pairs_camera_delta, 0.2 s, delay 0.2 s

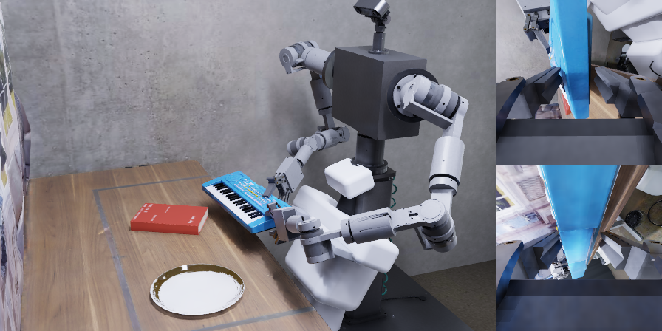R 74 127 1903, -47 60 -65, 36 80 48, 57. L 71 179 1762, -24 8 97, 22 97 -3, 50. Camera 878, 0 -94 -34

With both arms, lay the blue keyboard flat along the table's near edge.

R: position x=+8 y=+6 z=-2 rotation rx=+0.7 ry=+1.0 rz=+1.7 grip=-11 | L: position x=+2 y=+5 z=+0 rotation rx=-0.5 ry=+2.1 rz=+2.0 grip=-11
